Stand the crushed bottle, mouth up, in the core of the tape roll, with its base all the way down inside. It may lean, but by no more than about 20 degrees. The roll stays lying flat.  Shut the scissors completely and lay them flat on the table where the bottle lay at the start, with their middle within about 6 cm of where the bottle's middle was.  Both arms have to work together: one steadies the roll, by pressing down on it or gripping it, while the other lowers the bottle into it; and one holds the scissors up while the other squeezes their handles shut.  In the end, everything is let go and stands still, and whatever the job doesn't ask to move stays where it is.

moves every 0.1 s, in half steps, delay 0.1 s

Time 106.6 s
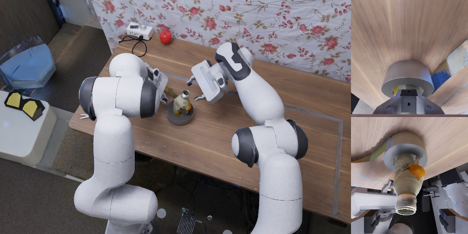C560 R514762436419548466537497407078e567694341 L484786438561577481530499595000e458664361

R529482486499510484500 L447500491498494506540
R549468481501514480500 L424492495498492506538
R545468475501514480500 L425490491500492506516
R528488470503514480500 L431500488500494506500
R520494467503514480500 L431508488501492508500
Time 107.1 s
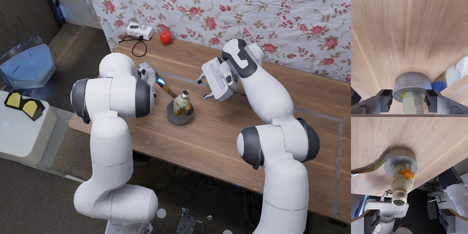C560 R524756433424559474526492404078e568681335 L469784437559579485524500597044e454662359

R524486468501516480500 L429506490500492506500
R530482470501516480500 L427504491500492506500
R528486470501514480500 L429504488500492506500
R524486468503514478500 L429504488501490508500
R526484470503516478500 L431504490500490506500
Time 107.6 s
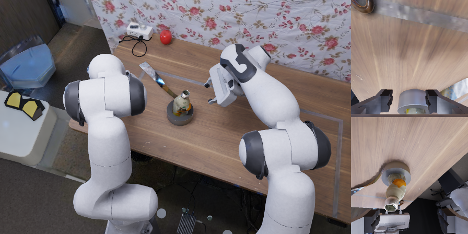C560 R530753425433573484512490401078e565666324 L450787435556582490516501599044e450662359

R528482468503516480500 L431504490500492506500
R528484468501514480500 L429504490498492506500
R528486470501516480500 L427506491499492508500
R526486472501516480500 L429506492500492506500
R526484470501516480500 L429506492500492506500
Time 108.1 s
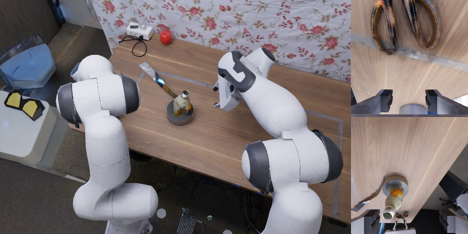C560 R537749419445583493498490400078e564657313 L433788433552585495508501600044e446662358

R528484468501514480500 L427506493500492506500
R528482470503514480500 L429506492500492506500
R528484468503516480500 L431506492500492506500
R528484470501516478500 L429506492500492506500
R526486472501514480500 L434504494498492506500
